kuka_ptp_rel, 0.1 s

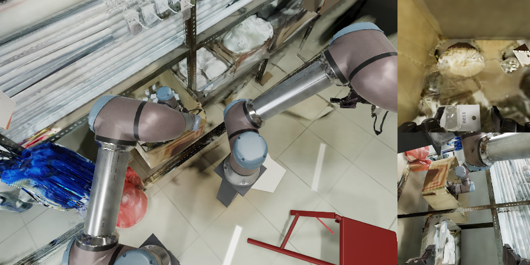R joints -39 -47 73 -39 -66 -76, -82 -737 396, 88 43 -22, 25 -3 97, 87. L joints 31 -28 85 -149 -101 -54, 439 -304 24, -13 -14 -98, 7 99 -15, 64. Camera -88 97 1160, 33 -34 -88, -72 -69 0

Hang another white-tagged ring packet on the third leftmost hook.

R: GRIP(87.6)
L: PTP_REL {A1 -0.29, A2 0.29, A3 -0.78, A4 1.15, A5 0.68, A6 -0.32}
L: GRIP(82.8)
